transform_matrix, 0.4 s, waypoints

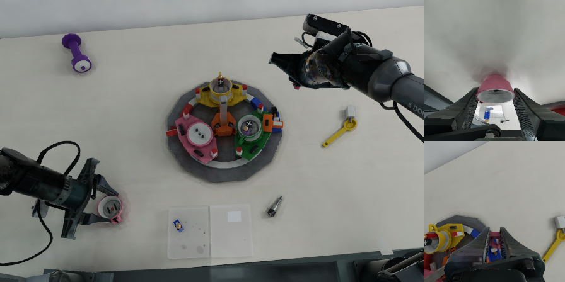R 416 -191 143, 52 0 -86, -32 -93 -20, 16. L 174 249 33, -9 -48 -87, 98 -18 0, 55. Camera 2 0 695, 43 2 -90, -4 -100 -4
right matrix: 0.794 -0.319 0.518 0.416 -0.374 -0.927 0.002 -0.191 0.480 -0.195 -0.855 0.143; gripper: 0.016
left matrix: 0.159 0.984 -0.086 0.174 0.856 -0.181 -0.484 0.249 -0.491 0.003 -0.871 0.033; gripper: 0.055

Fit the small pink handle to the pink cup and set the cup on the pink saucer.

right matrix: 0.739 0.044 0.672 0.416 -0.067 -0.988 0.139 -0.127 0.671 -0.148 -0.727 0.179; gripper: 0.000
left matrix: 0.159 0.983 -0.086 0.174 0.856 -0.181 -0.484 0.249 -0.491 0.004 -0.871 0.033; gripper: 0.015
